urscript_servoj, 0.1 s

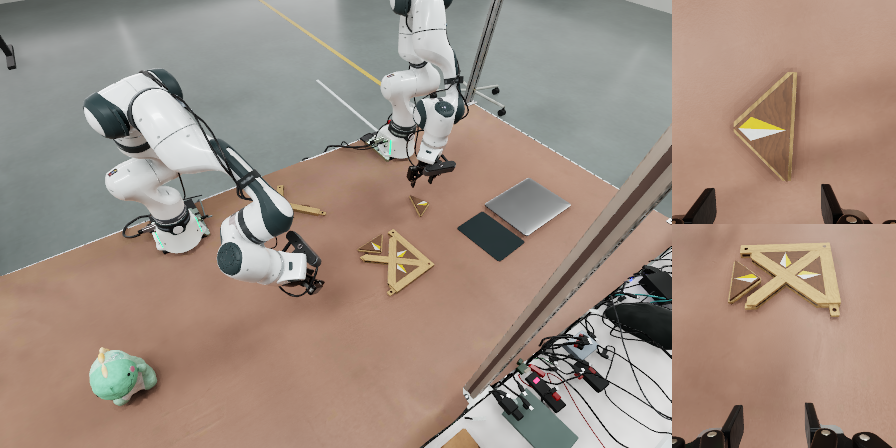R joints 12 12 5 -123 51 130 -114, 522 -238 191, -7 61 -79, 99 10 -1, 48. L joints -15 -14 -12 -164 -9 148 -4, 305 378 106, -6 -1 -100, -26 -97 3, 75. Camera 1061 -512 1104, -56 36 -75, 53 85 1
servoj([0.2145, 0.2101, 0.0823, -2.1400, 0.8859, 2.2743, -1.9912]) # right
rq_move(119) # right
servoj([-0.2653, -0.2413, -0.2146, -2.8673, -0.1504, 2.5794, -0.0708]) # left
rq_move(41) # left

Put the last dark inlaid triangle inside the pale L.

rq_move(120) # right
servoj([-0.2546, -0.2375, -0.2212, -2.9093, -0.1014, 2.6682, -0.0347]) # left
